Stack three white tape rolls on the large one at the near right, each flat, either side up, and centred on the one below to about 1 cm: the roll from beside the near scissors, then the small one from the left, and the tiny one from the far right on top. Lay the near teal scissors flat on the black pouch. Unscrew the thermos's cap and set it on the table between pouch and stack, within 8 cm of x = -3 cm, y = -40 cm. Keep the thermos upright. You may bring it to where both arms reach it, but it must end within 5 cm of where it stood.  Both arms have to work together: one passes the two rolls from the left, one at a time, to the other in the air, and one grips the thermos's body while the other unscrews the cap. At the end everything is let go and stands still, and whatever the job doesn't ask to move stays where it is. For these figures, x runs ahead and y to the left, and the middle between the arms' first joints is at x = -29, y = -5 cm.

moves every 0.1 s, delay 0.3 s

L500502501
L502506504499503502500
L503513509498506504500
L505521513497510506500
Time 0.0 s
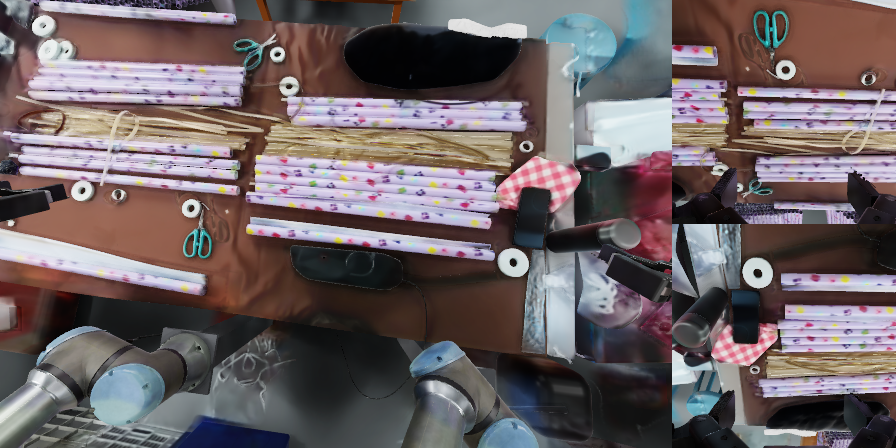C581 R600604258505588548401499511087 L381604284505588548400501509088

L506529516496513507500
L507536519495516509500
L508542521494518510500
L507547521493520510500
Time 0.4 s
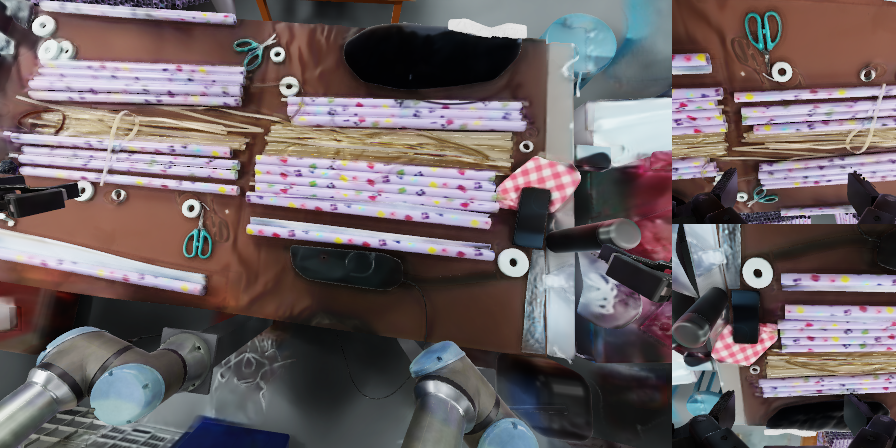C581 R600604258505588548401499511087 L382610287504589545402496518088

L506552520492522510500
L505557518492524510500
L504561516491525510500
L503563513491526509500
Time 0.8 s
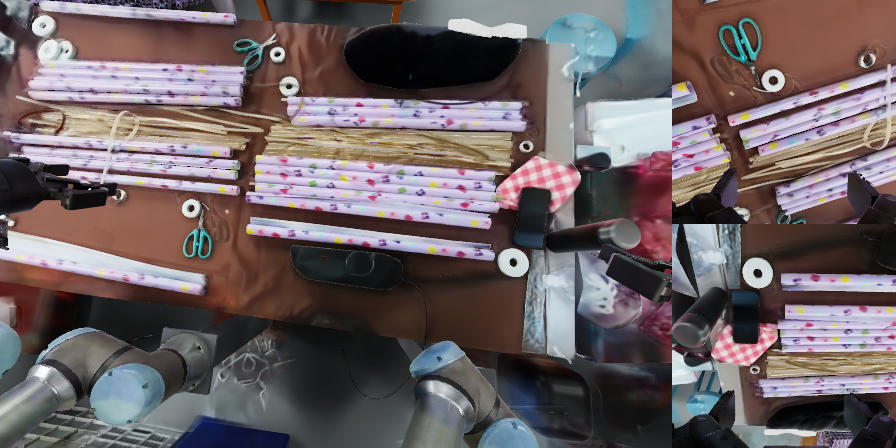C581 R600604258505588548401499511087 L384625294503593537410486541088

L501564511491527508500
L500564507491527507500
L498564503491526506500
L498562500491525505500
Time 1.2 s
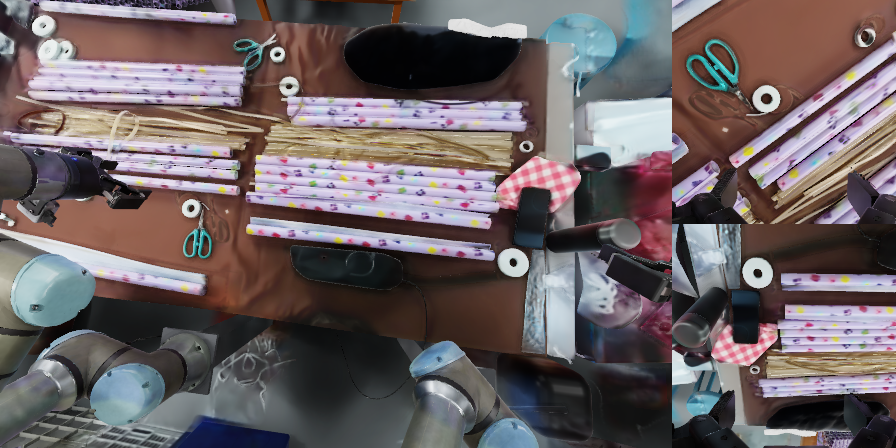C581 R600604258505588548401499511087 L386648300501597525430483569088

L497559497491525504500
L496554495491523503500
L495550492492521502500
L496544492493519501500
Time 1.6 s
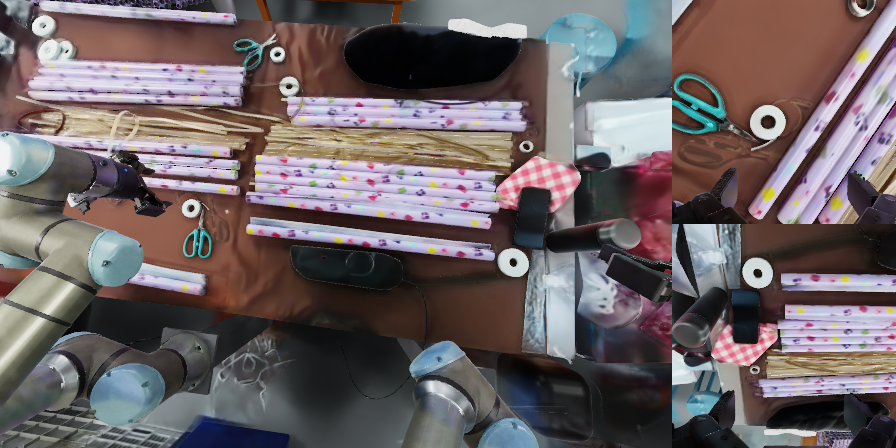C581 R600604258505588548401499511087 L385671301500599514458488590088

L497537492494516501500
L497530493495513501500
L497522494497509500500
L498514496498506500500
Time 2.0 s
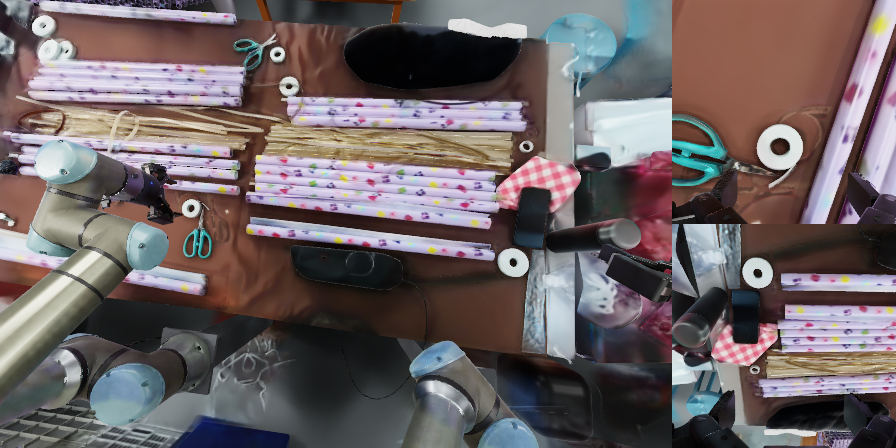C581 R600604258505588548401499511087 L384688298500600504483496599088

L499506498
hold
hold
hold
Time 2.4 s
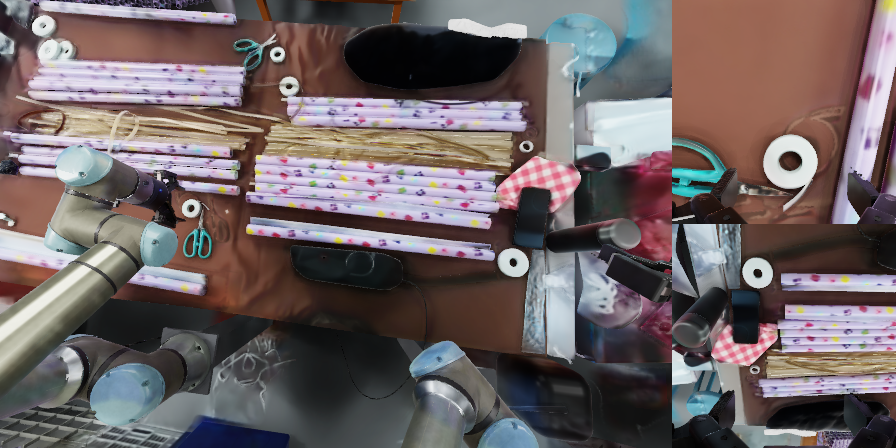C581 R600604258505588548401499511087 L383696296500600500494500600088

hold
L500506500500500500486
L500512500500500500486
L500516501500500500487
L500516501
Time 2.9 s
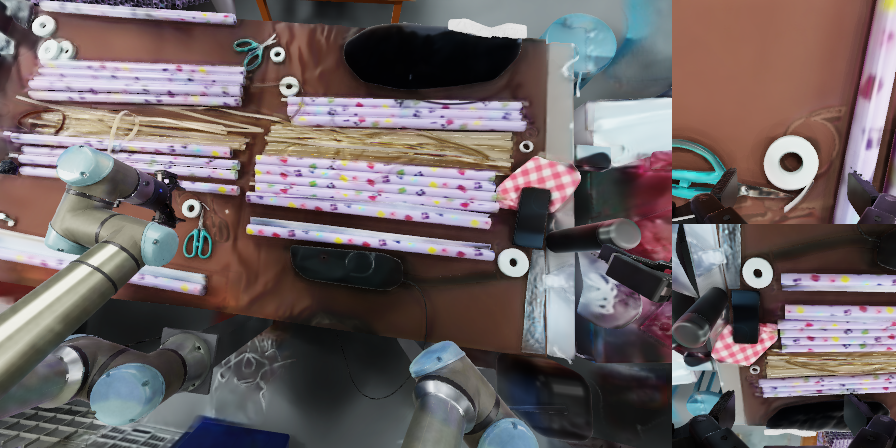C581 R600604258505588548401499511087 L383696296500600500495500600087

L500516501
L500511501
L500510501
L500510501
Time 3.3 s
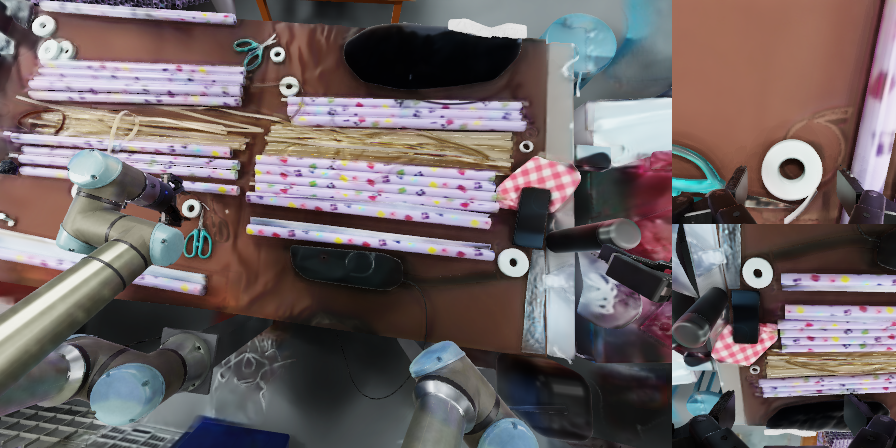C581 R600604258505588548401499511087 L383702296500600499495501600074

L500510500
L500507500
L500504500501500500460
L500502501501500500460
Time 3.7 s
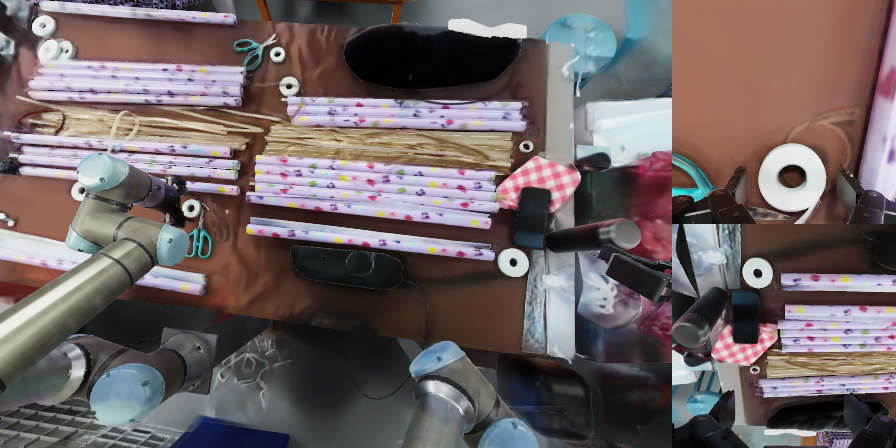C581 R600604258505588548401499511087 L383706296500600499495501600074

L500500501500500500460
L500500501500500500460
L500500501500500500460
L500500500500500499460
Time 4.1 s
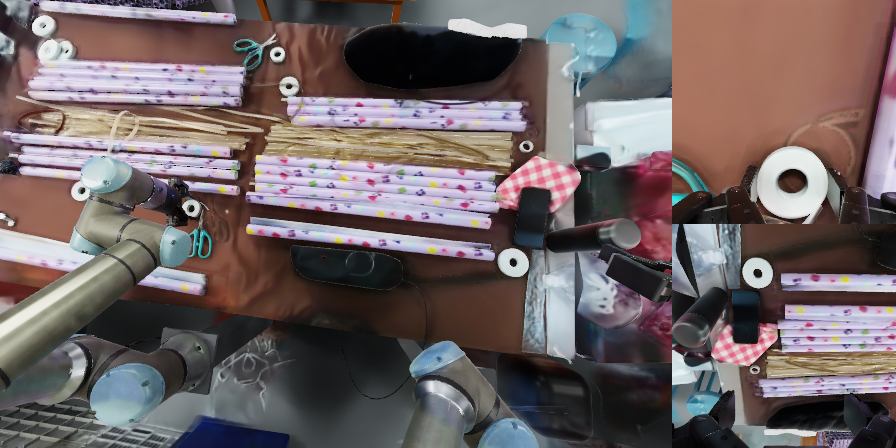C581 R600604258505588548401499511087 L383707296500600500495500600056

L500494500500500500460
L500488500
L500482501
L500482502
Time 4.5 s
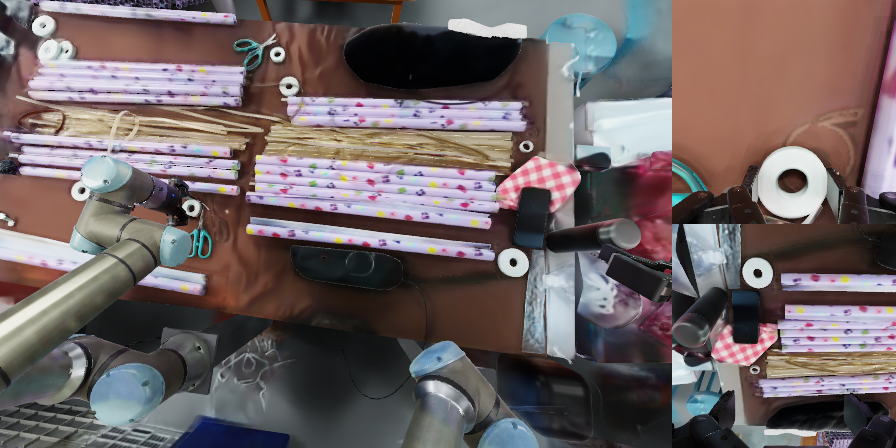C581 R600604258505588548401499511087 L383707296500600500495500600056

L500482501
L500482501
L500482501
L500483502
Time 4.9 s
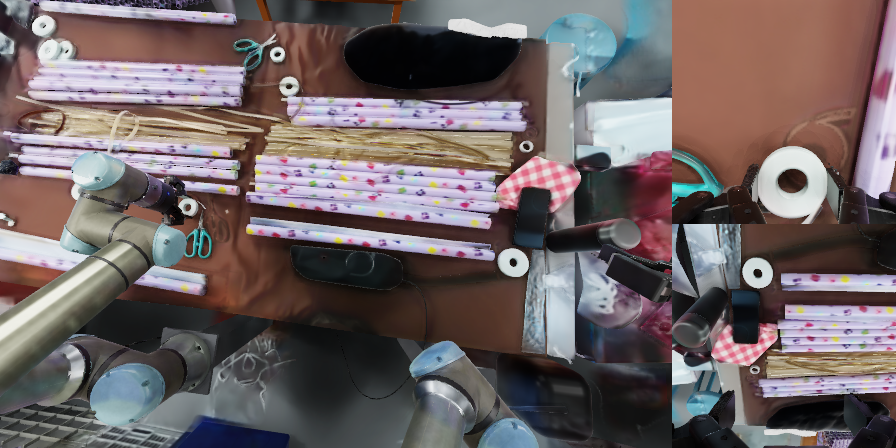C581 R600604258505588548401499511087 L383702296500600500495500600056

L500489501
L500495501
hold
hold
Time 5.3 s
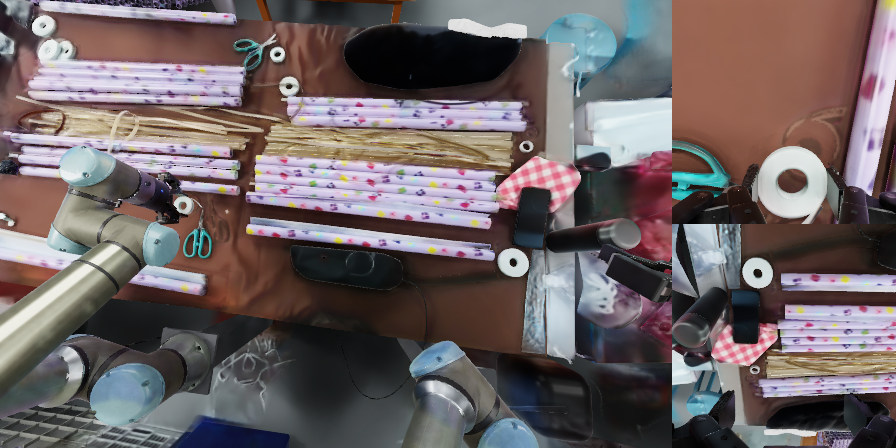C581 R600604258505588548401499511087 L383696296500600500495500600056

hold
L505496502501498498490
L520489507503495492490
L541477514506491485490
L562462519507487477490
L576447520507485471490
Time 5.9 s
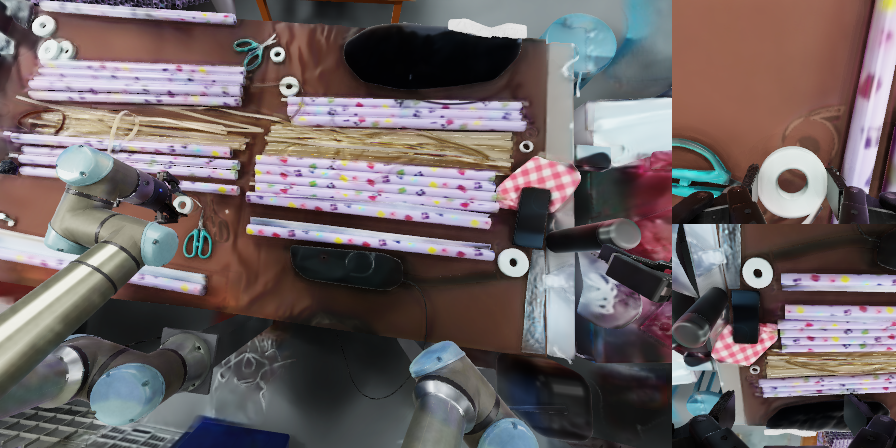C581 R600604258505588548401499511087 L384695297501600500494500600056

L585432517506485466490
L587420510504487464490
L584410500500490463490
L576407490497494464490
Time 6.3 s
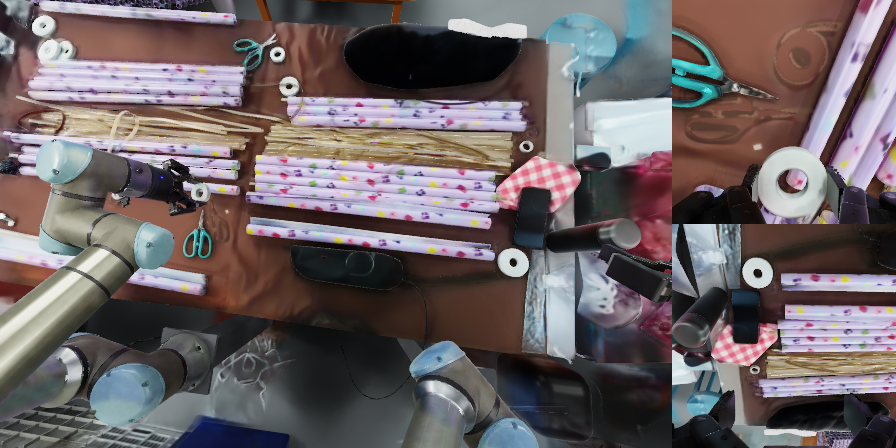C581 R600604258505588548401499511087 L406681303530595511477496597056

L564410483496497468490
L551420478496500473490
L536437479496501480490
L521460485497502487490
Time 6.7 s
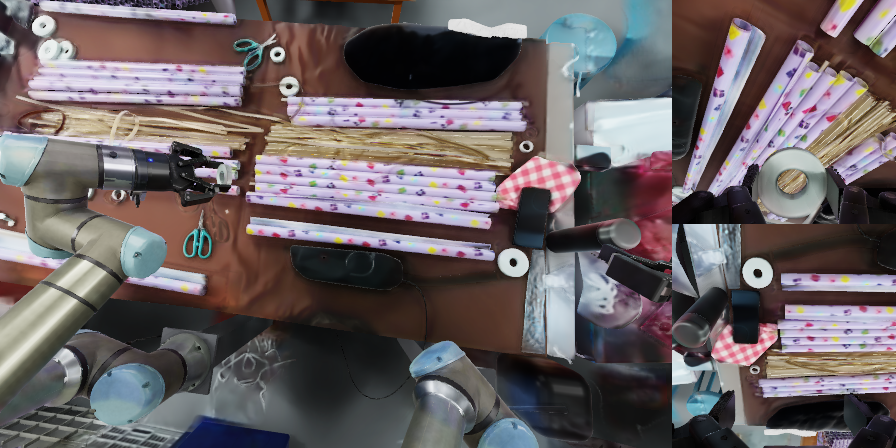C581 R600604258505588548401499511087 L433653303563575517466508594056

L509482493499501495490
L502494498
hold
hold
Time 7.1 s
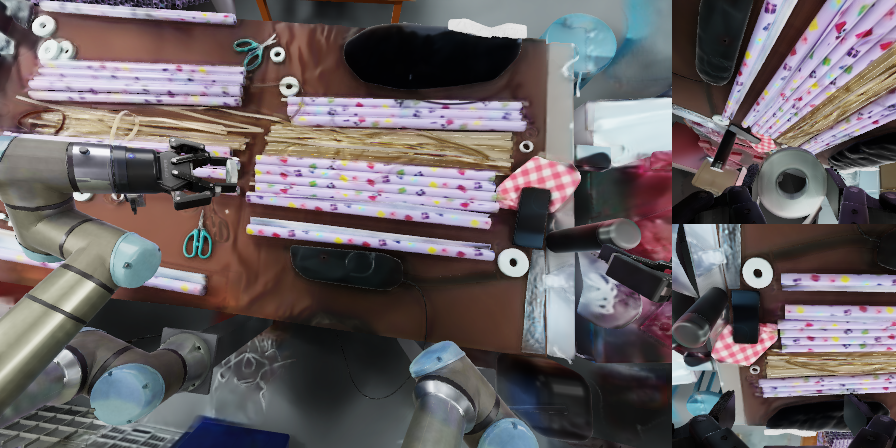C581 R600604258505588548401499511087 L448629296582555513471522593056

hold
R499500503500499501500
R494501512502498503500
R487501525504495506500
R479502538506492510500
R470503549507489514500
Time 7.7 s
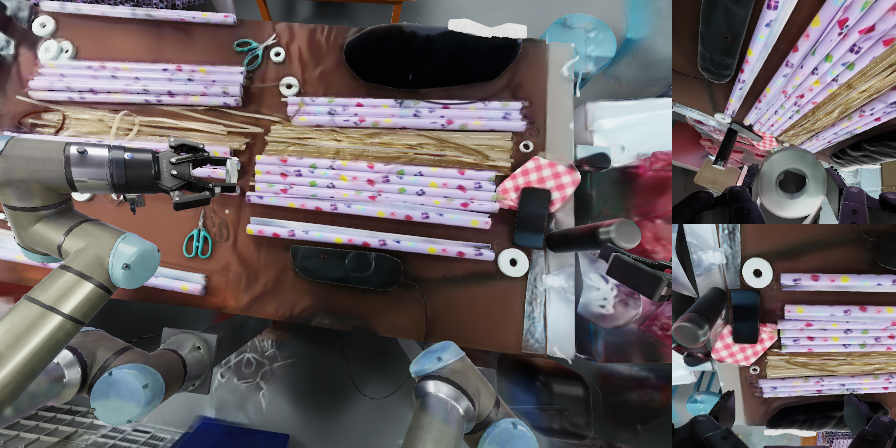C581 R600605258504588548401498511087 L448628296583555513471521593056

R460503558508487517500
R449503564509485520500
R438504567509483523500
R427504567508482527500
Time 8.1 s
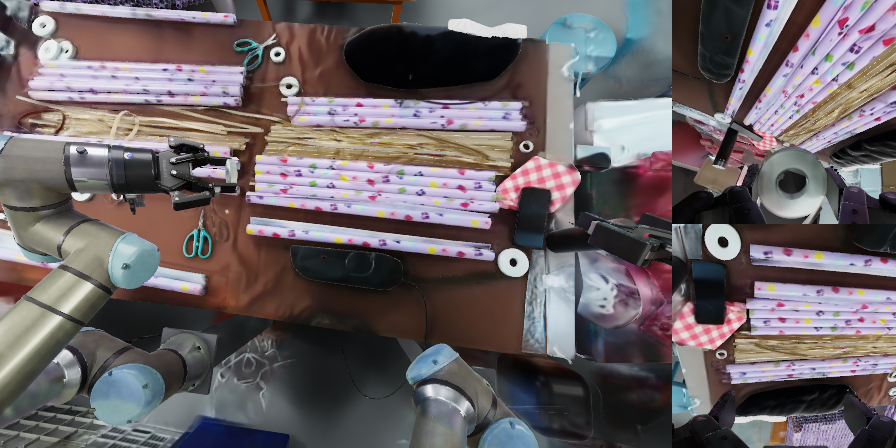C581 R592605273487583554401484499087 L448628296583555513471521593056

R416504563506481529500
R407505557504481531500
R400506549503480532500
R396507540501479534500
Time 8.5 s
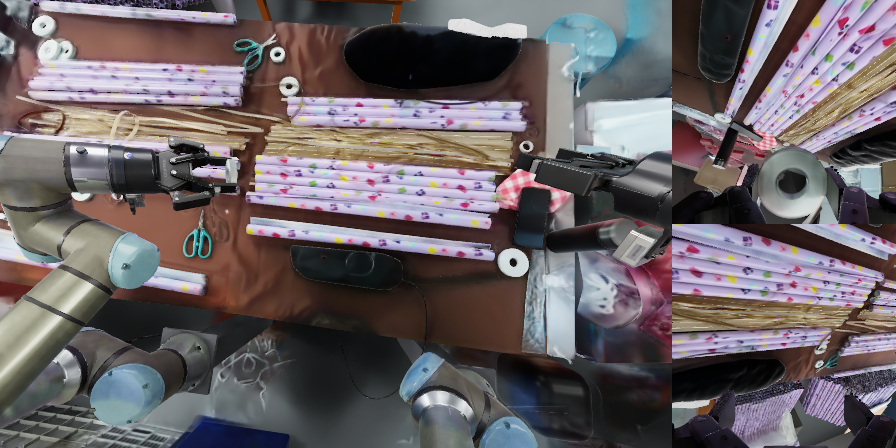C581 R568607297451568555413457476087 L448628296583555513471521593056

R394508529498479534500
R394511518495479534500
R397513507493480534500
R403516497492480533500
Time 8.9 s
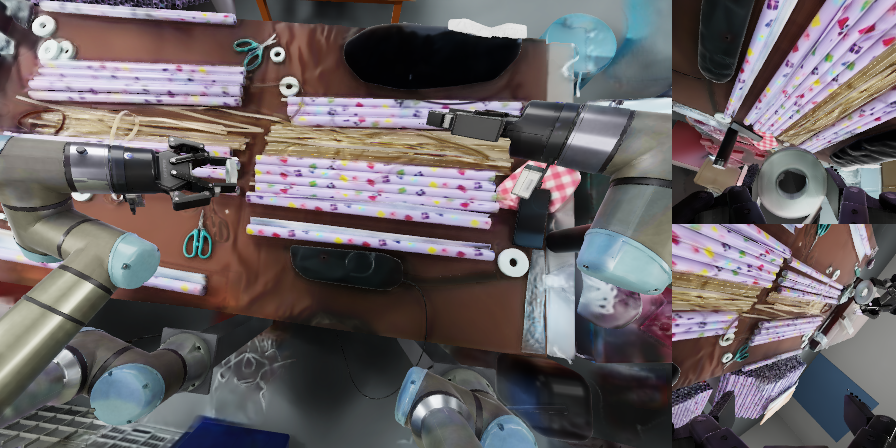C581 R532609314416538540447428456087 L448628296583555513471521593056

R410518488490481531500
R418521481489481529500
R427522476488482527500
R436523473487483525500
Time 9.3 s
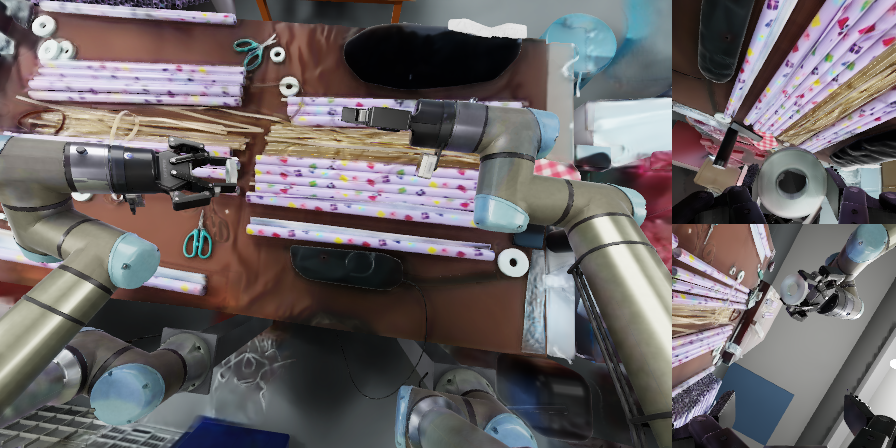C581 R495614316401500514494411456087 L448628296583555513471521593056

R446523472487485522500
R456523473488487519500
R466521475490489515500
R474518479492491512500
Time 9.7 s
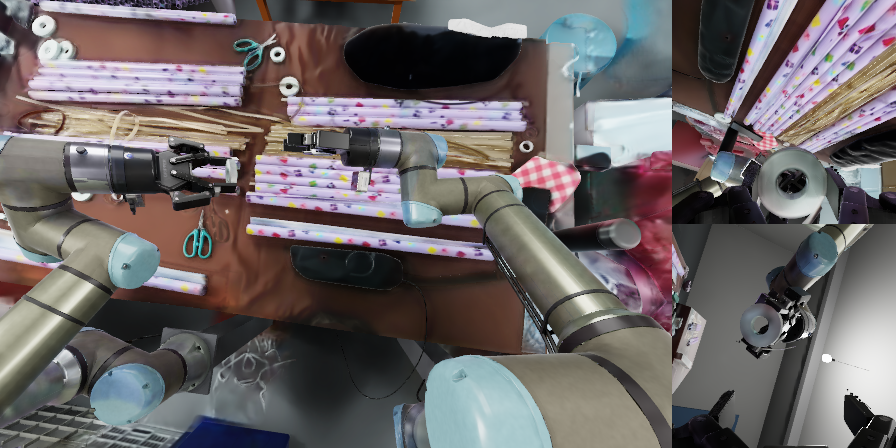C581 R468622307406467495533410473087 L448628296583555513471521593056

R481514483494494509500
R489509490496496506500
R495504495498498502500
R499502499
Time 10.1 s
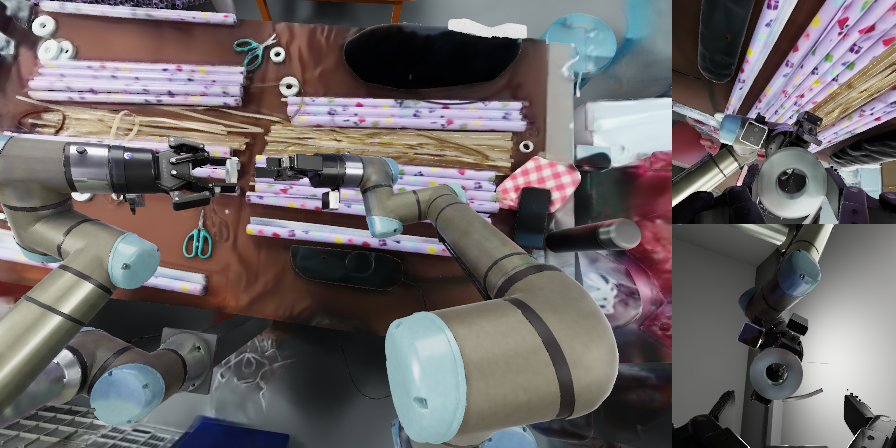C581 R456630299415449488553416490087 L448628296583555513471521593056

hold
hold
hold
R499499499500500500486 L505503501
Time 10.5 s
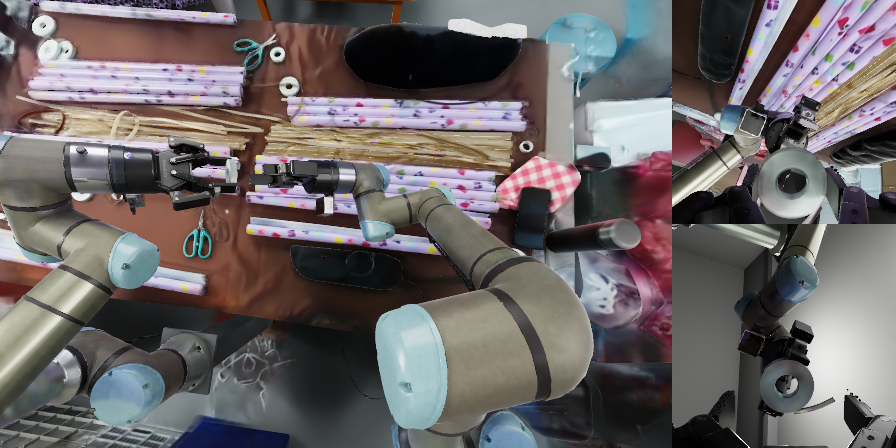C581 R454632297417446487555417493087 L448628296583555513471521593056

R500499499500500500486 L510506502
R500499500500500500487 L515509503
R500500500 L515511503
L513509502
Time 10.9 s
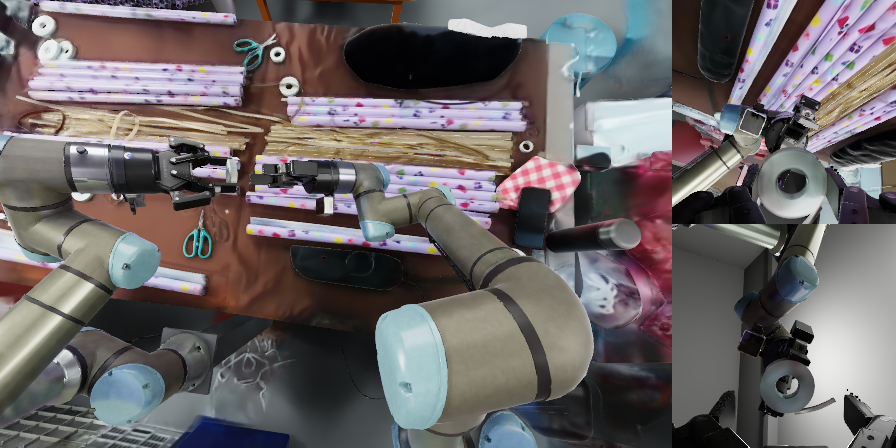C581 R454631297417446487555417493081 L449628296583555513471521593056

L511509502
L510508501
L508508501
L506506500
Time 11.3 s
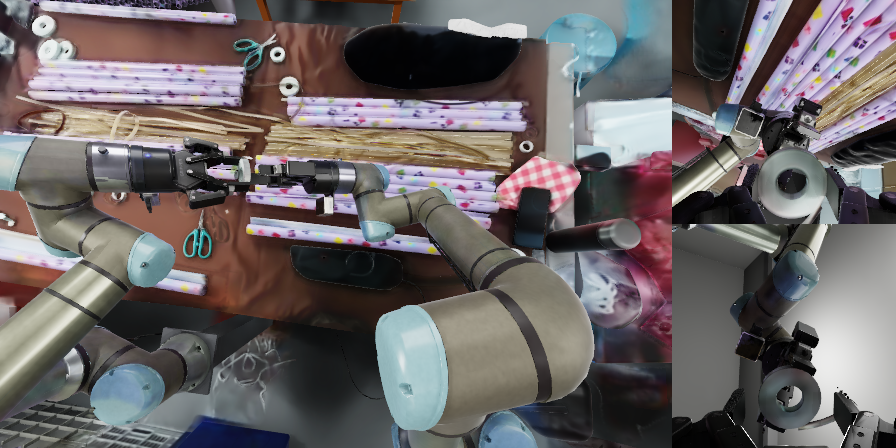C581 R454631297417446487555417493074 L454630297583555513471521593056

R500500500500500500460 L504504500
R500500500500500500460 L502503500
R500500500500500500460 L501502500
R500500500500500500460 L501502500
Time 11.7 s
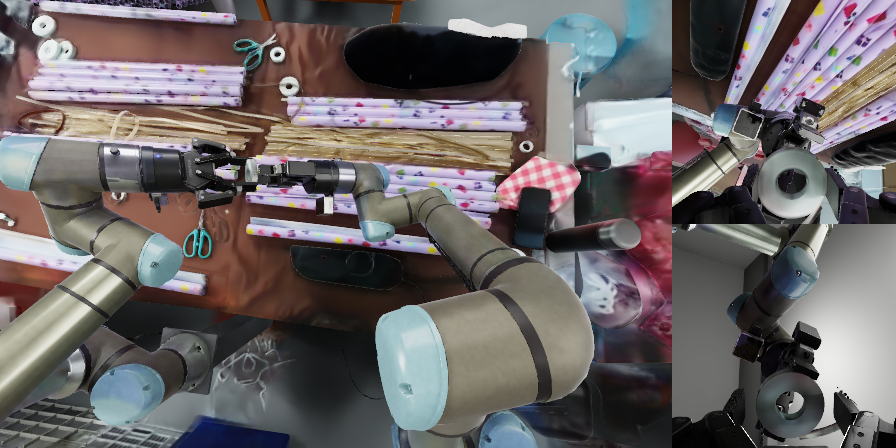C581 R454631297417446487555417493073 L457632297583555513471521593056

R499501500500500500460 L501502500
R499501500500500500460 L501502500
R499501500500500500460 L501502500499500500514
R500500499 L501502500499500500513
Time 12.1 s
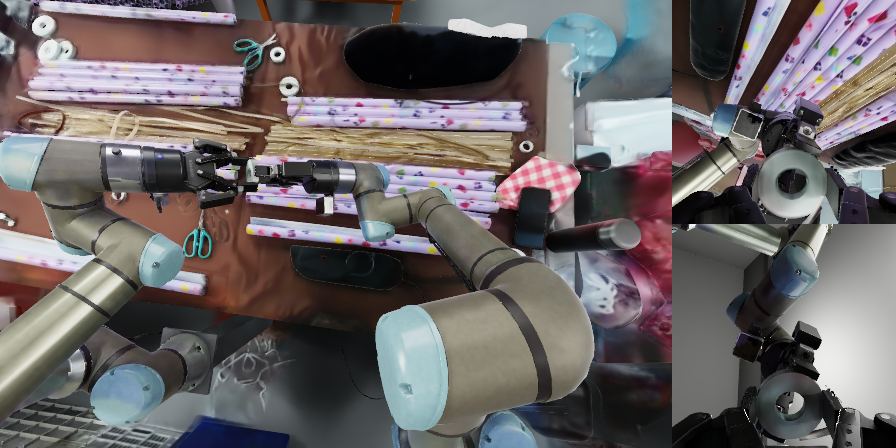C581 R454631297417446487556417493056 L457632297583555513471521593056

L501502500499500500513
L500501500500500500507
R500497500 L497496499
R500494500 L494490499
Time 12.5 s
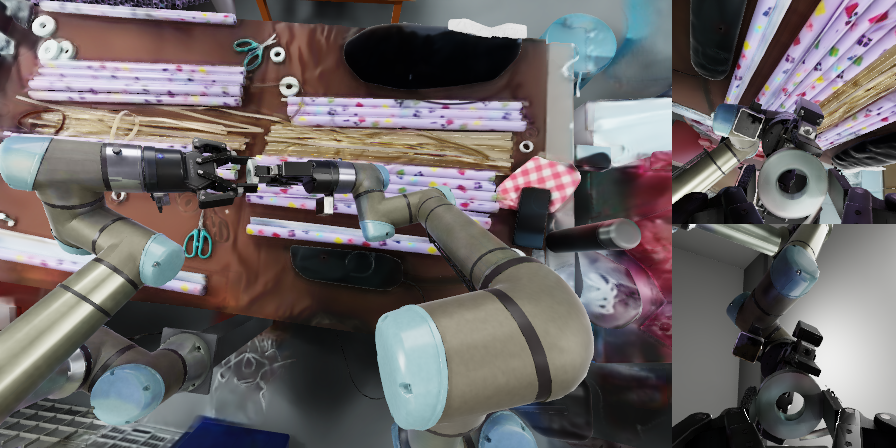C581 R454631297417446487556417493056 L457633297583555513471522593065

R500491500 L492486498
R500490499 L492484499
R500490499 L491485499
R500490500 L491484499
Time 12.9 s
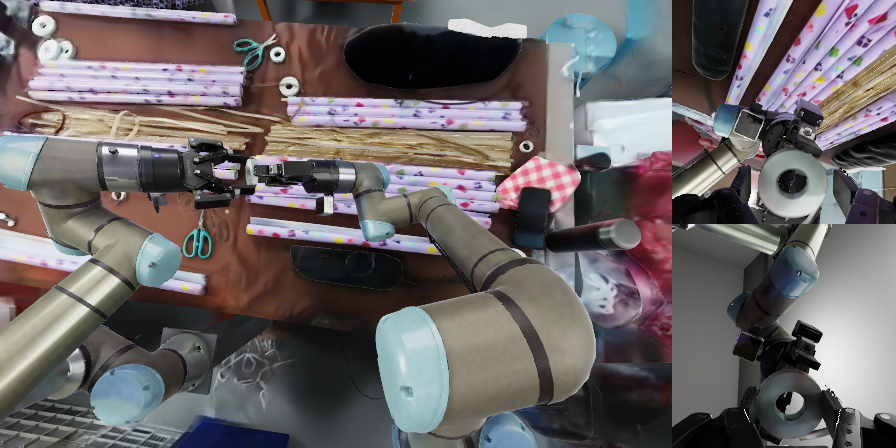C581 R454630297417446487556417493056 L456631297583555513471522593069

R500491500 L491485499
R500492500 L492486499
R500494500 L495492499
R500497500 L498496499
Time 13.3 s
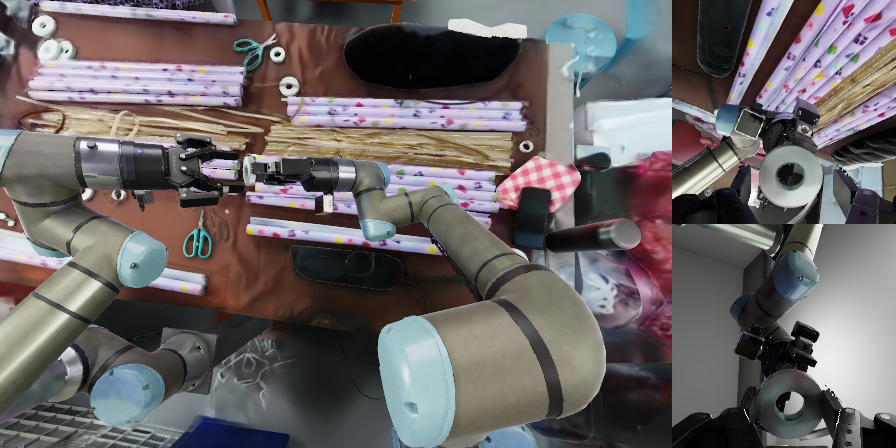C581 R454627297417446487556417493056 L453626297583555513471522593069

hold
hold
hold
R501500501
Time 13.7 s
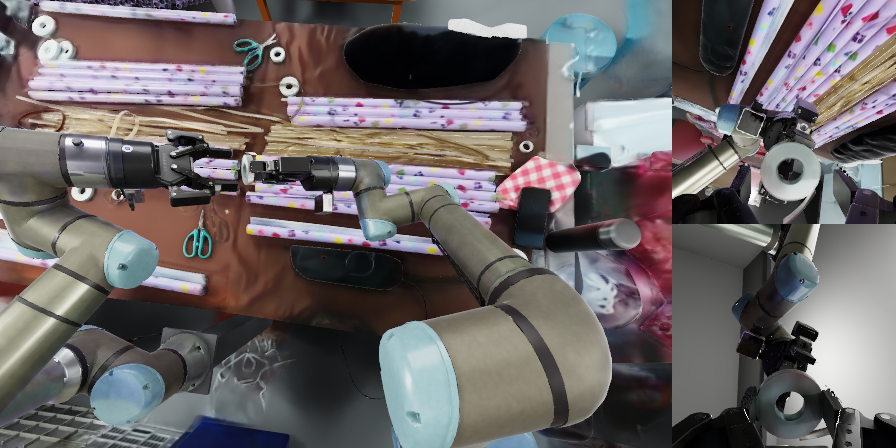C581 R454625297417446487556417493056 L451623296583555513471522593069

R503502502500501497490
R507506505499501494490
R511510508498501491490
R516514510497502488490
R520518512497503485490
R526522514495504482490
R531526516494504481490
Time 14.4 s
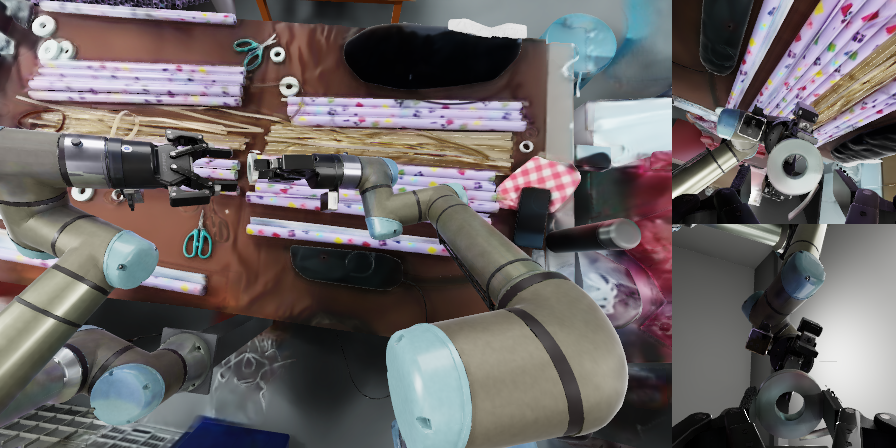C581 R456627298414451488550414494056 L451623296583555513471522593069

R538530517492505479490
R545535518491507477490
R552538517488509475490
R560541515487510474490
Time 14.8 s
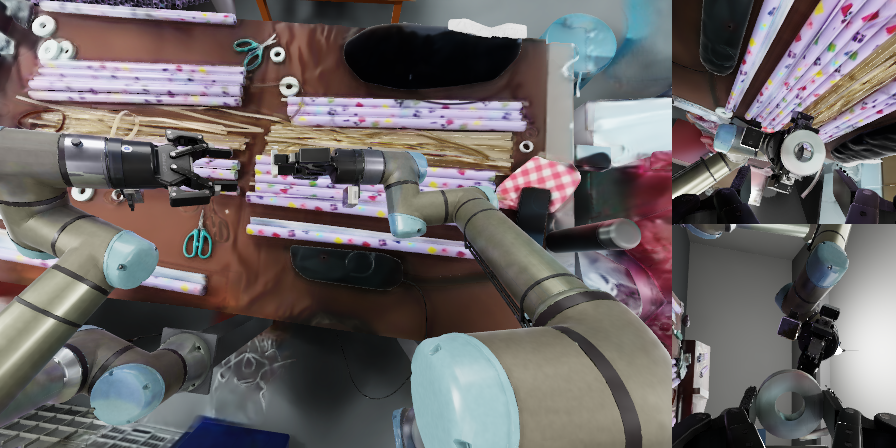C581 R466636304404473495527404498056 L451623296583555513471522593069

R567544513485512474490
R575547510484514473490
R582548506482516473490
R589547500481517473490
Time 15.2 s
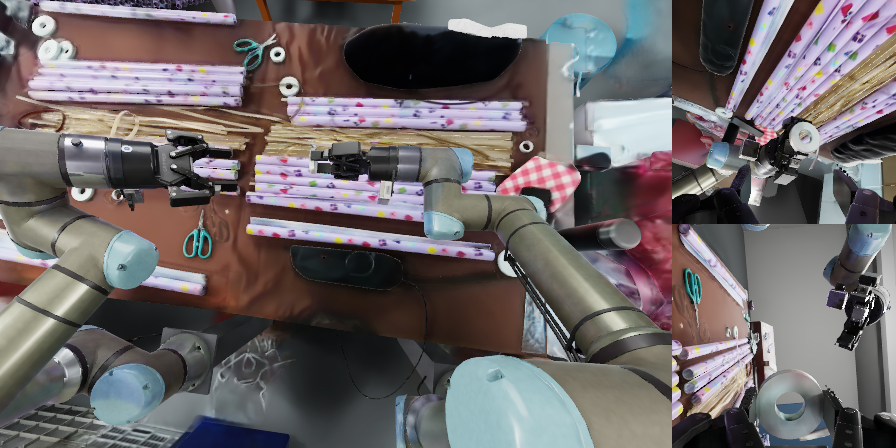C581 R486650310400505507496401511056 L451623296583555513471522593069

R595547493480519474490
R599545486480520475490
R602542479479522476490
R602538472479522476490
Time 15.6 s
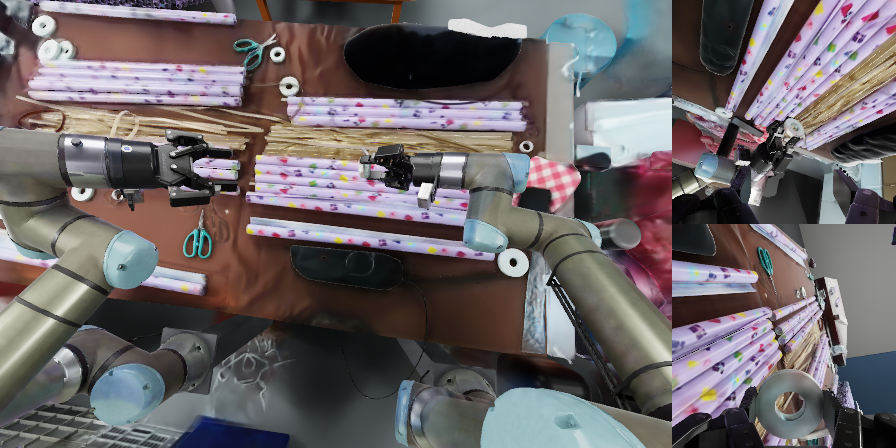C581 R516667311412542521468413536056 L451623296583555513471522593069

R601534464479523477490
R598529457480523478490
R594524452481524480490
R588520448482524481490
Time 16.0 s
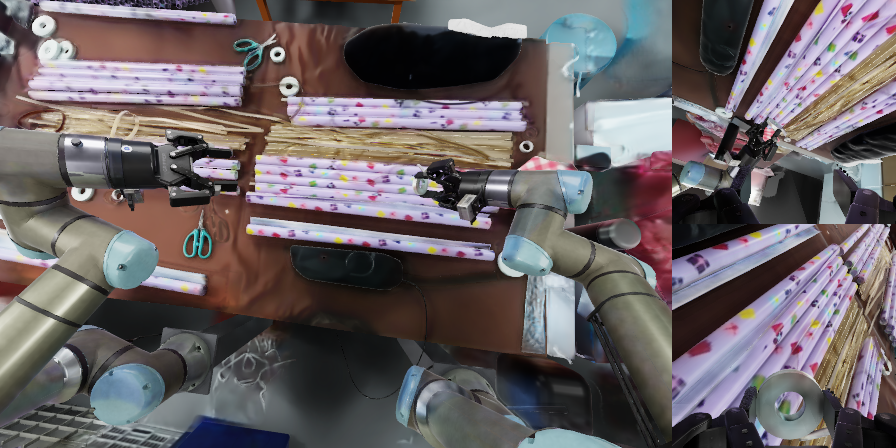C581 R553682303437573527458439567056 L451623296583555513471522593069

R581516446483523482490
R573511444484521483490
R565507446485520485490
R556504448486518487490
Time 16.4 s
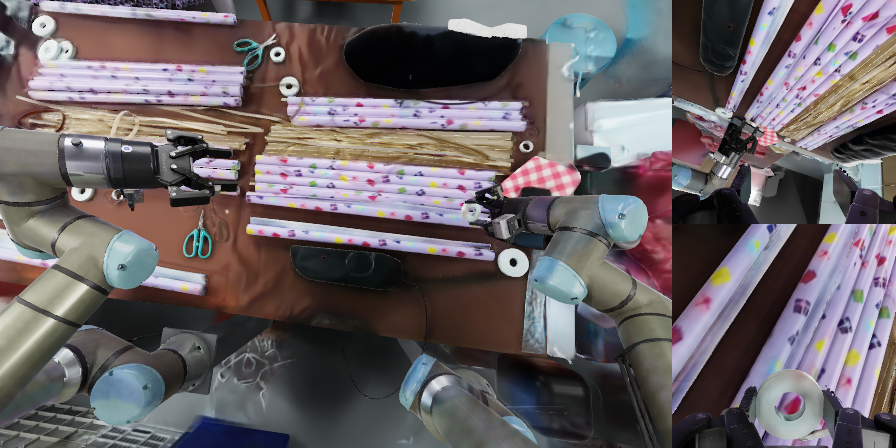C581 R587691286466592522469468590056 L451623296583555513471522593069

R547502452488516488490
R538500458490513490490
R529500465492511492490
R521500475495508495490
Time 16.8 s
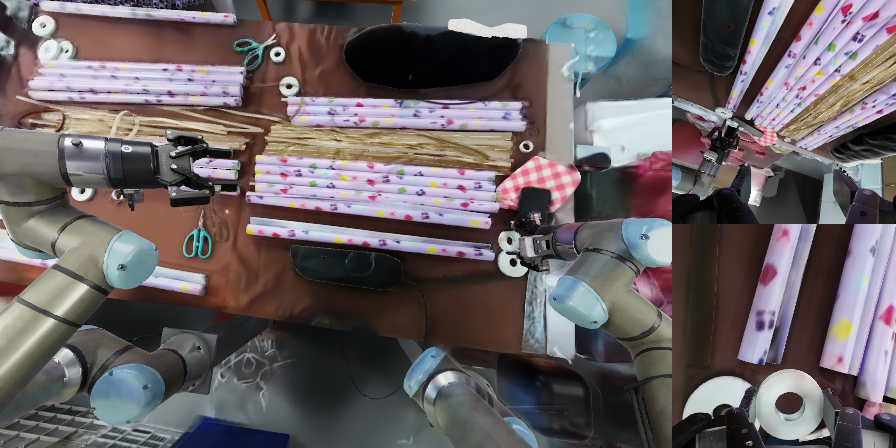C581 R611693267489599509489490599056 L451623296583555513471522593069

R512500484497505497490
R505500493499502499490
R501501497
R500501499
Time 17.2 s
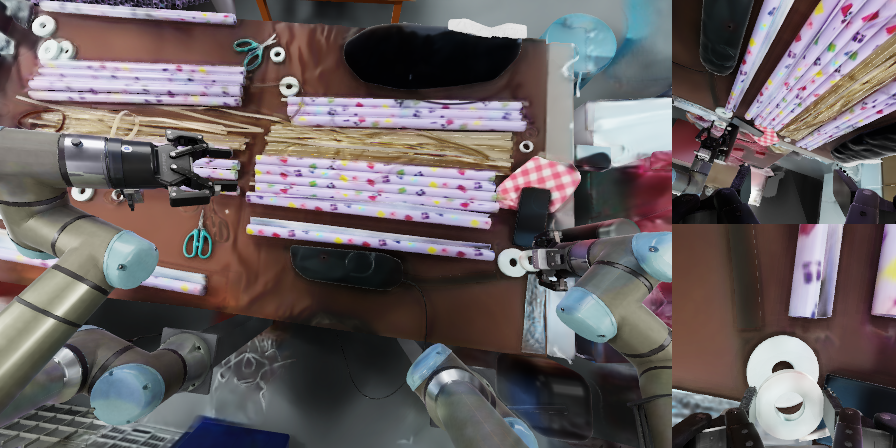C581 R621693255499600501501499600056 L451623296583555513471522593069

hold
hold
L493507508498497502500
L472525528494489506500
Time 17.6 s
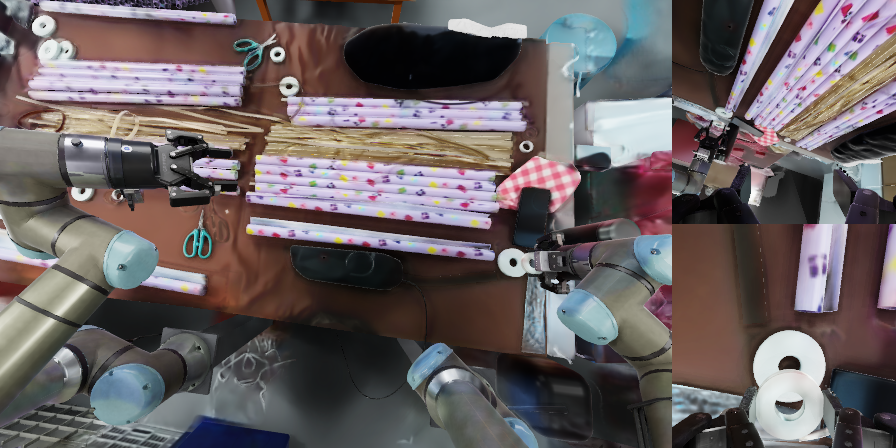C581 R622693254500600500502500600056 L451623296583555513471522593069

L439550552489478513500
L401575568484468520500
L367592566479461525500
L405563540485473517500
L390566525483471517500
